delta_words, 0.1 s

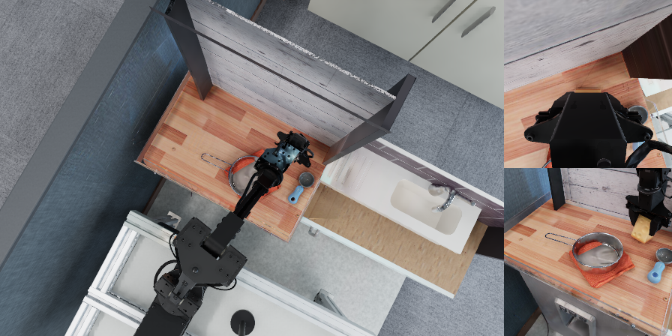R 96 860 123, 18 97 16, 67 0 -74, 37. Camera 902, 0 100 9, 100 0 0

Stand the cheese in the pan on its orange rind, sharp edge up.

R right 1 up 23 away 1 tipaway 1 close 9
